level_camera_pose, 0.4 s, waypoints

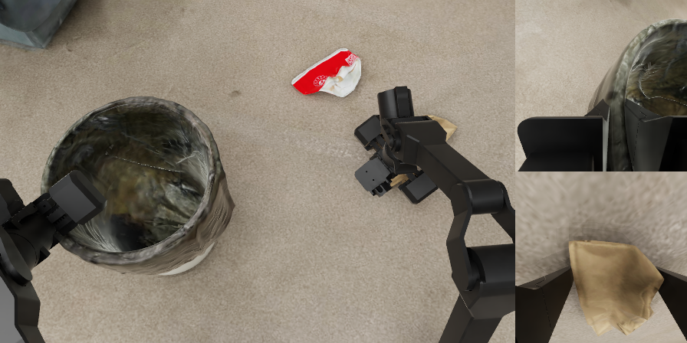R 274 798 392, 20 94 29, -58 -12 81, 78. L -303 571 208, -12 75 65, 81 -31 50, 5. Camera 817, -1 90 43, 100 1 0
R569700348520594529442488581078 L424643302488575565581469550005

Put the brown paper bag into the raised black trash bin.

R568700348521594528442489581062 L424643302489575565581469550000
